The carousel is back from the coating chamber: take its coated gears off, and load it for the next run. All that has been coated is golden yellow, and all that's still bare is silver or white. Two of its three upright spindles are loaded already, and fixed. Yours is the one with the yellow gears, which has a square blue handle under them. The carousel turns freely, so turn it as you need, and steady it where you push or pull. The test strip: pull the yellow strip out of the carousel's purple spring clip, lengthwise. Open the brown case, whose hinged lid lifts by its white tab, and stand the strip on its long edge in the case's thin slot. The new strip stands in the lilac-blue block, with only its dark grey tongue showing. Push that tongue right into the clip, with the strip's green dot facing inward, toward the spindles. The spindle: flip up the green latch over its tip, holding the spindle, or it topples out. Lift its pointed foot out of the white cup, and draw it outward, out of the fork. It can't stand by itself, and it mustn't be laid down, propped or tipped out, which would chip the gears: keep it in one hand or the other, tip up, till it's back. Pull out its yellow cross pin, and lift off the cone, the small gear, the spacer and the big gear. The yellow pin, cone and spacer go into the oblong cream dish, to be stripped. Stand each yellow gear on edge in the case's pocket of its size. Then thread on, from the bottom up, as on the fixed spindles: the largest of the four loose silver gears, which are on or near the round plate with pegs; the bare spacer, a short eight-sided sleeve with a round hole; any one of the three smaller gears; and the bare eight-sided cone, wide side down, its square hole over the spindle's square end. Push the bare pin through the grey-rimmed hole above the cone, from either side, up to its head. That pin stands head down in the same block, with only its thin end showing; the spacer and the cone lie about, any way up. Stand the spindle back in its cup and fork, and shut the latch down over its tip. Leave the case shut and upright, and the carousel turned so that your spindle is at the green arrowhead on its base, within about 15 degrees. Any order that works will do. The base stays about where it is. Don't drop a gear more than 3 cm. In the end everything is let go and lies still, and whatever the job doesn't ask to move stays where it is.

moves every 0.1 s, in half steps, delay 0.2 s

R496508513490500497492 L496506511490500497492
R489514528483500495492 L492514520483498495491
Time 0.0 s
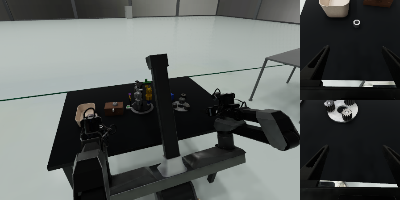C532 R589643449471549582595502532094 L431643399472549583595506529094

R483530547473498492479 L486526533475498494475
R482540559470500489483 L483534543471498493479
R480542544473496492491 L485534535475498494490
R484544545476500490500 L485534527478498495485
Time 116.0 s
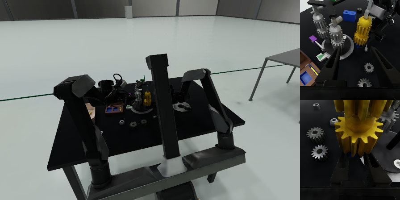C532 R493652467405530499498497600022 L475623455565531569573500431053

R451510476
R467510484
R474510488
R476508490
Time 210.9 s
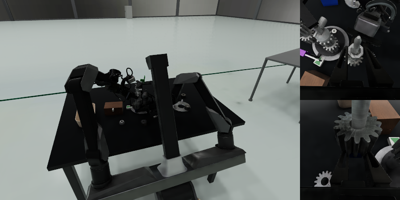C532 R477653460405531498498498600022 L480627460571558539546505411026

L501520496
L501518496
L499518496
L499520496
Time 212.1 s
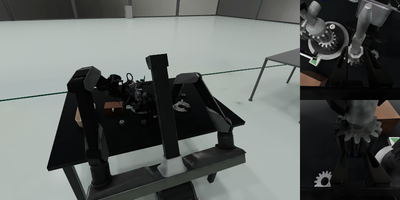C532 R477653460405531498498498600022 L480635460571558539546505411026

L501506496
L501504496
L501504498
L499504497
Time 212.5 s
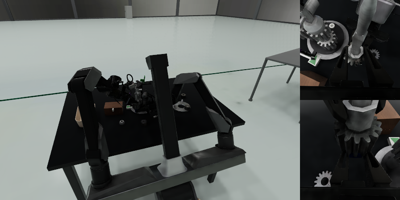C532 R477653460405531498498498600022 L480636461571558539546505411026

L499504497
hold
hold
L501504498
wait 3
L501502498498502499516
L501500498498502499516
L500500500500500500511
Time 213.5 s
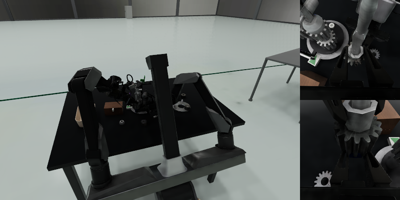C532 R477653460405531498498498600022 L480636460571558539545504411028

L499498504
hold
hold
hold
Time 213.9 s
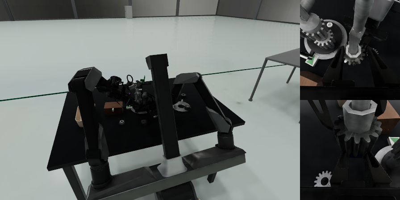C532 R477653460405531499498498600022 L480637460572559538544503410040

L478478489
L458460474
L455482461502498501519
L464514453504496499519
L472540441500498500510
L483530461
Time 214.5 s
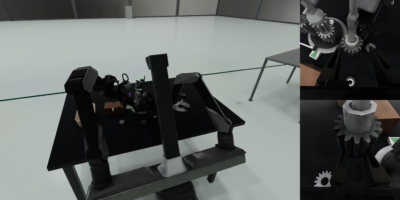C532 R477653460405531499498498600022 L474634455572558539545505411054

L493530469500498500500
L499542464501496498500
L499556449494496498500
L523554467494496498500
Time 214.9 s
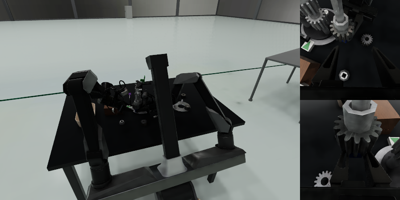C532 R477653460405531499498498600022 L471641447571558540546505411059

L543548488497494497500
L553544491497498497500
L543538488494500498500
L536530492494500498500
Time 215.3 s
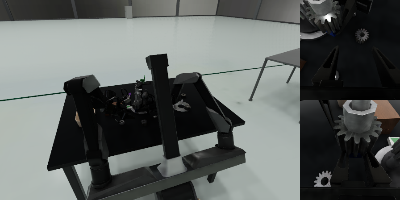C532 R477653460405531499498498600022 L475650443570557543550503414059

L530524497496498499500
L526520498
L522516496496500499500
L518514497
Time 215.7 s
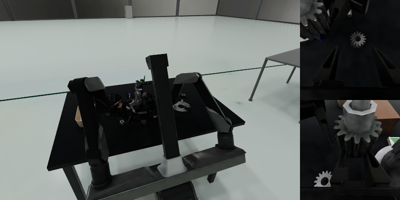C532 R477653460405531499498498600022 L482655443570557543552501414059

L515512498
L515512498498498499500
L515512498
L514510496
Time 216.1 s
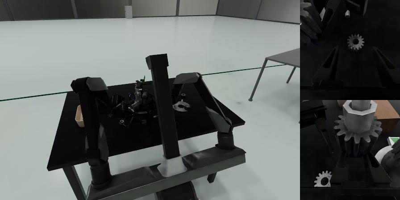C532 R477653460405531499498498600022 L485657443570557543552501415059

L509508497
L505504497
L503502497
hold
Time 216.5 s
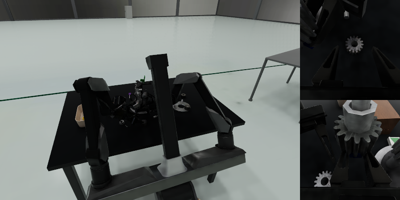C532 R477653460405531499498498600022 L487659443570557543553500415059

hold
L510518507
L520534517
L526548518
L528552517
L518534510498500499472
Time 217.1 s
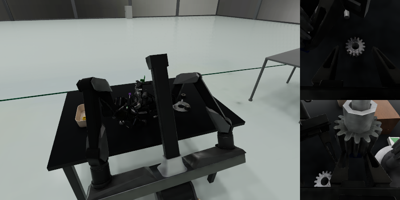C532 R477653460405531499498498600022 L489662445569557544553500415059

L508518500498500499472
L504504501500500500484
L501500503500500500490
L502498501500500500490
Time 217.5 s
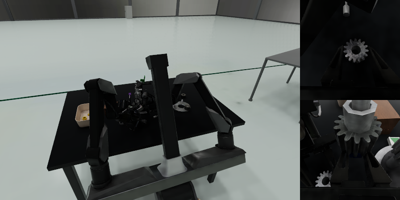C532 R477653460405531499498498600022 L492668447569557543553500415042

L502498501500500500489
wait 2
L503480503
L503460505
L502436507
L502420513508500496490
L493400510512494495490
